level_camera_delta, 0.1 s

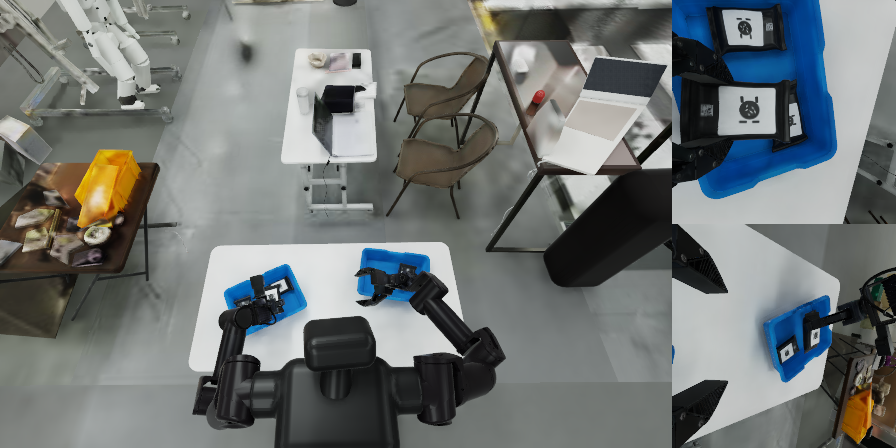R 46 1338 545, -77 63 12, -1 -20 98, 96. L -299 1456 529, 0 91 41, 97 -11 22, 58. Camera 1574, -2 84 54, 100 2 0

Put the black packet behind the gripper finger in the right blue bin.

R499499500500500500501 L537485506504531507484
